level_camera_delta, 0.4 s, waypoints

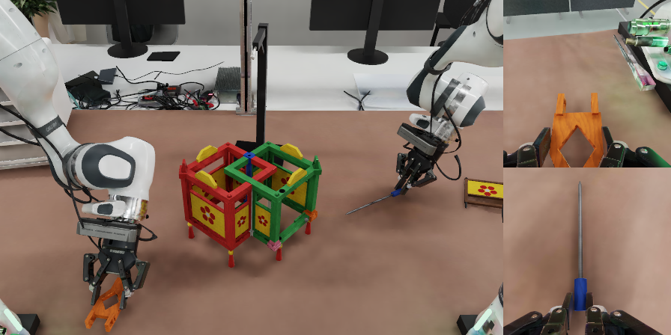R 437 783 979, -43 88 -20, -46 -2 89, 14. L -295 776 578, -13 67 -73, -99 -2 16, 56. Camera 817, 0 59 81, 100 -1 0

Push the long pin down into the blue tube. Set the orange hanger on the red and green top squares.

R502475495498500499486 L497484499499496498460
